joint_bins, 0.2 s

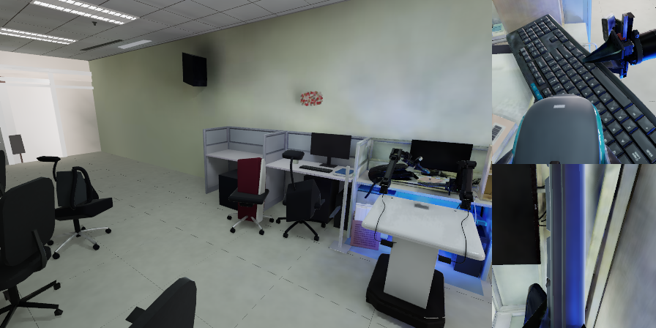R joints 25 102 14 80 17 89, 365 -195 115, 98 12 -16, -15 -8 -98, 13. L joints -16 117 105 -48 60 60, 413 27 232, -3 -90 -44, -100 3 -1, 59. Camera -2638 73 901, 79 56 -24, 58 -82 0

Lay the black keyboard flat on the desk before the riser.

161 132 136 112 187 141 0 128 128 128 128 128 128 53
